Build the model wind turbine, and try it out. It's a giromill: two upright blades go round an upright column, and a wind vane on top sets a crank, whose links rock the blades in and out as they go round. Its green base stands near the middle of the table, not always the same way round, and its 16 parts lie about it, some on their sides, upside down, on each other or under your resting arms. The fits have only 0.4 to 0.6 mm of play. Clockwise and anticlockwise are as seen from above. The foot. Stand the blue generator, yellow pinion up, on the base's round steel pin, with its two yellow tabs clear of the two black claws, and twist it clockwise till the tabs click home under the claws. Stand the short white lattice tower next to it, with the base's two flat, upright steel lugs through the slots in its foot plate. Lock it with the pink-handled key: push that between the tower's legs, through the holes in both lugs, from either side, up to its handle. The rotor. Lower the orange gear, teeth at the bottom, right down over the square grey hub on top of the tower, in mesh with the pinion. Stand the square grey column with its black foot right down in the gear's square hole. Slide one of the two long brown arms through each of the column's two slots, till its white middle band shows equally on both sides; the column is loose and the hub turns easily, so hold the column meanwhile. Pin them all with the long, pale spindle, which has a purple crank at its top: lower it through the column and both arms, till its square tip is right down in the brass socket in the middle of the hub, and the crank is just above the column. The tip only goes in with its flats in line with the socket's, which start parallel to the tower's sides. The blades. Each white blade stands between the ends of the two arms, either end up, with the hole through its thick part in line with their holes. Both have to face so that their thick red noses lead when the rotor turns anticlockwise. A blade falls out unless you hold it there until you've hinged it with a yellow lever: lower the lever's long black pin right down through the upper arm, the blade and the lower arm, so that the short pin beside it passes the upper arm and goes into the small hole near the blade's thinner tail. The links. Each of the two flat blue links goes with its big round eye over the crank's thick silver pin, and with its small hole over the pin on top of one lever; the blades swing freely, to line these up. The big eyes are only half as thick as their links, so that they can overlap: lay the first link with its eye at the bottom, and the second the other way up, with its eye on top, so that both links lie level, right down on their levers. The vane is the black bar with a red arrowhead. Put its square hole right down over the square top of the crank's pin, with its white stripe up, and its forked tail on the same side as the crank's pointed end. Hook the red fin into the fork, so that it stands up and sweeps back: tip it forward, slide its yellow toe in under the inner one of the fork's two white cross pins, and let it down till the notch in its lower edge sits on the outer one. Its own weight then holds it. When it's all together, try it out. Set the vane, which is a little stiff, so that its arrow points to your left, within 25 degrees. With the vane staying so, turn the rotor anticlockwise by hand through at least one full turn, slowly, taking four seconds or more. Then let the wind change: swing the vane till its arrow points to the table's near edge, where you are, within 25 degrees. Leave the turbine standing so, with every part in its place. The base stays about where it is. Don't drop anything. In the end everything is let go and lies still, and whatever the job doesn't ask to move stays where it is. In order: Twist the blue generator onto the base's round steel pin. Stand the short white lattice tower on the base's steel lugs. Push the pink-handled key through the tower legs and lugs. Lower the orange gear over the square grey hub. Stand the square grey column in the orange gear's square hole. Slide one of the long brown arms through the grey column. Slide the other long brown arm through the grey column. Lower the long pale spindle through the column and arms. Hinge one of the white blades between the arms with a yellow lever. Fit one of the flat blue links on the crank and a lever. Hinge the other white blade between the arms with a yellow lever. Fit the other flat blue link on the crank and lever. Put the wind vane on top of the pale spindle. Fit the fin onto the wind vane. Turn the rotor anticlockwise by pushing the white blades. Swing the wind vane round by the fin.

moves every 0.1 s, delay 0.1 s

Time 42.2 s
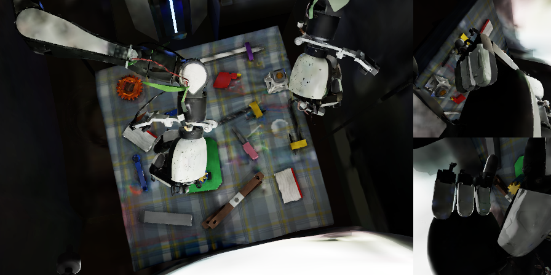C578 R478746290483598499480497598046 L572749328518598500457508410061

R456492504502498497500 L494505501498513497500
R456492505502498497500 L493505502498512497500
R456493505502497497500 L492505503497511498500
R456493505502497497500 L491507505498511500500
